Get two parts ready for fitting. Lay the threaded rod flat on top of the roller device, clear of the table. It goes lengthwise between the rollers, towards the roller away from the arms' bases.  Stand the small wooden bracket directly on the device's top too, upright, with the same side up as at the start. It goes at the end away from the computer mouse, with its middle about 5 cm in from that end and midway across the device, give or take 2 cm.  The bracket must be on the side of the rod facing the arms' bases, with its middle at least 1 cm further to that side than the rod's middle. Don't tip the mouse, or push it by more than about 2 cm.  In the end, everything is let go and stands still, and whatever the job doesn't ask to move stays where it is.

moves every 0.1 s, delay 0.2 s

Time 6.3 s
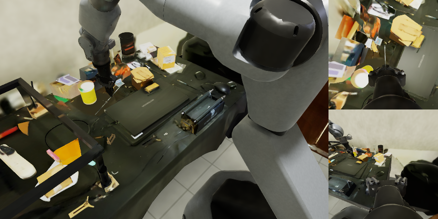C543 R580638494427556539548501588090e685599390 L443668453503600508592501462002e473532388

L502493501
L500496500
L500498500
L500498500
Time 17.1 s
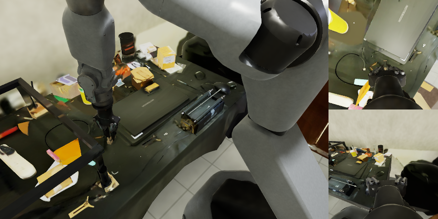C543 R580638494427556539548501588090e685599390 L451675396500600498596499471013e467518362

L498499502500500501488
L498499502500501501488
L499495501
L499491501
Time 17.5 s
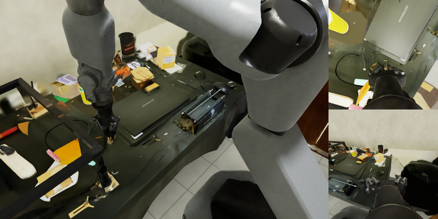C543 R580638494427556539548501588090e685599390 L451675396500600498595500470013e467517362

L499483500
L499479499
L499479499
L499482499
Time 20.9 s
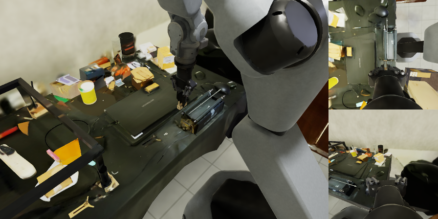C543 R580638494427556539548501588090e685599390 L522649414498600499572501430013e490495382

L524505505
L515504504
L507502503
L503501502
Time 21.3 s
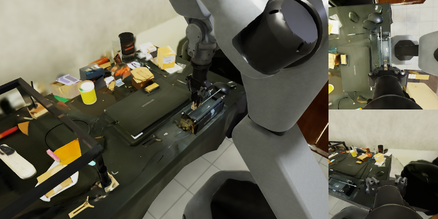C543 R580638494427556539548501588090e685599390 L531651415499600499571500429013e490500389

L501501502
L501501502
hold
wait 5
L500503501
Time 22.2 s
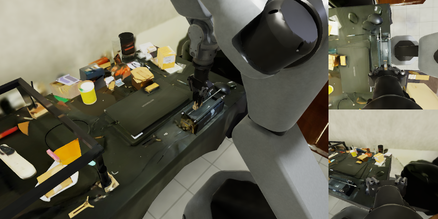C543 R580638494427556539548501588090e685599390 L532651416499600499571500429013e491501390

L500507502
L500511502
L499514501e490518505
L499514500e488520504
L501513499
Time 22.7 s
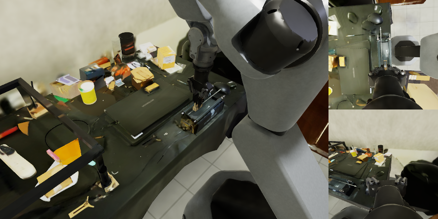C543 R580638494427556539548501588090e685599390 L532656417499600499570500429013e489505393

L500510500
L499508499
L499505500
L499503499e493508498
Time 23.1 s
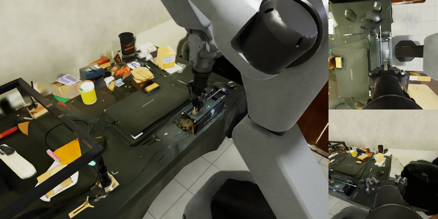C543 R580638494427556539548501588090e685599390 L532659417499600499571500429013e487510394

L499502500500500500514e493506496
L500500500500499500507
hold
hold
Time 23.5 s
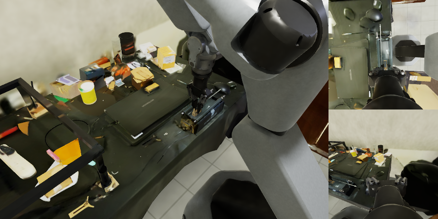C543 R580638494427556539548501588090e685599390 L532660417499600499571500429021e486512394

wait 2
L500494500
L500488500
L500480500
L500475500
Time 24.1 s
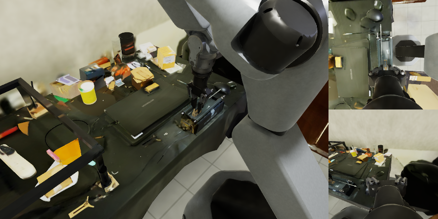C543 R580638494427556539548501588090e685599390 L532658417499600499571500430020e486509392

L494475501500500500504
L487477501
L475479502501500500515e508470475
L467480502501500500513e512469474
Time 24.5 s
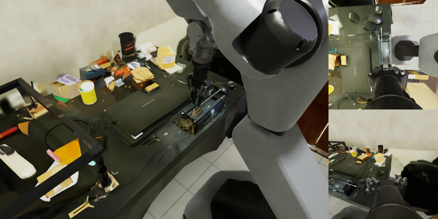C543 R580638494427556539548501588090e685599390 L529647417500600499571499429025e487500383

L463482502500499501517
L467485504500499501511
L476489504501499501511e511484489
L482492502501499501506e514484495
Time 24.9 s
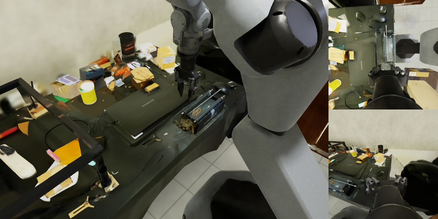C543 R580638494427556539548501588090e685599390 L517641418500600499570499429044e490492375

L488495500
L494498501
L498499501
hold
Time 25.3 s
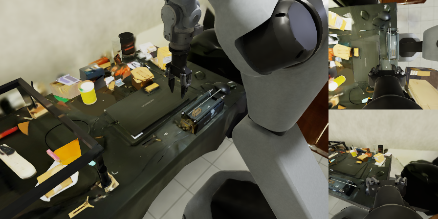C543 R580638494427556539548501588090e685599390 L513639418499600499571500429048e492489373

hold
hold
hold
hold
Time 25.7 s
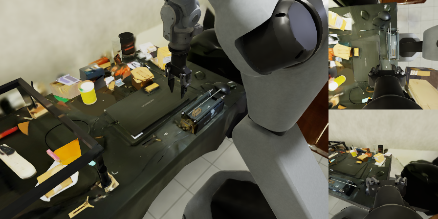C543 R580638494427556539548501588090e685599390 L513639418499600499571500429048e492488373

hold
hold
hold
hold
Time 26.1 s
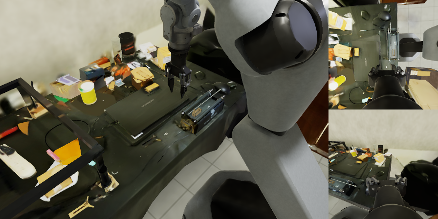C543 R580638494427556539548501588090e685599390 L513639418499600499571500429048e492488373

hold
hold
hold
hold
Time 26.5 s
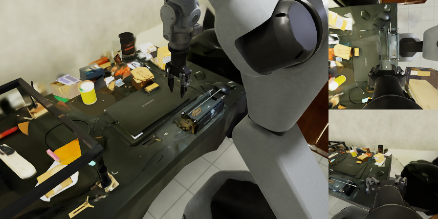C543 R580638494427556539548501588090e685599390 L513639418499600499571500429048e492488373

done
